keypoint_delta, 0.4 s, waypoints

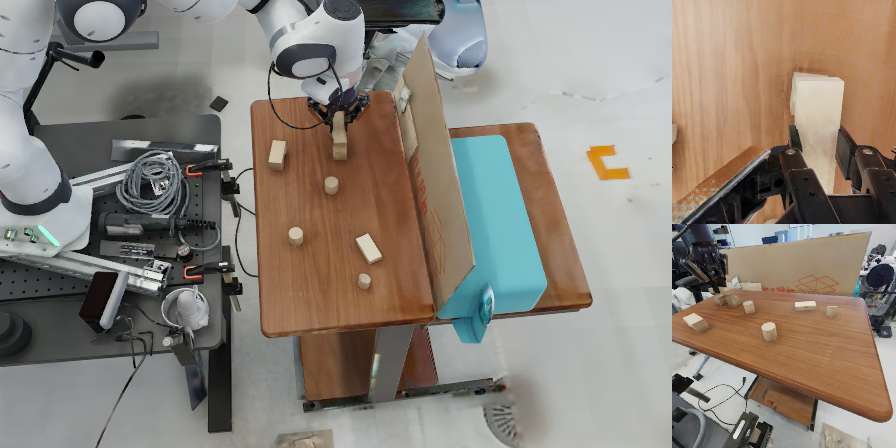R 4 1168 944, -1 100 2, 99 1 11, 29. Camera 1226, 0 86 51, 100 0 0

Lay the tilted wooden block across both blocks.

R498509495532502499475500493
